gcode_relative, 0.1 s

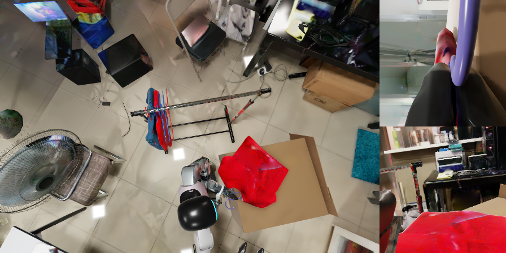R 225 -274 228, 59 76 26, 81 -58 -14, 75. L 239 -85 12, 74 -67 -3, -2 2 -100, 4. Camera 18 209 1222, 4 18 -98, 97 -23 0

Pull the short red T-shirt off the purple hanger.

T2 G91 G1 X0.0 Y0.0 Z0.0 A0.0 B0.0 C0.0 S0.0
